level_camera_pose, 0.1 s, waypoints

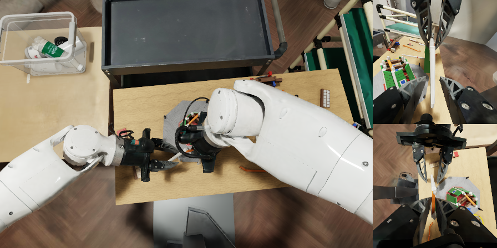R 27 590 71, -28 95 -14, -3 14 99, 6. L -37 643 57, 86 51 -7, 5 -22 -97, 27. Camera 861, 0 97 24, 100 0 0
R507647268472595486497514599006 L491661264586551493505478403027

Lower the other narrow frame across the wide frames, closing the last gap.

R507647268473595486498514599000 L488659264586551493505478403029
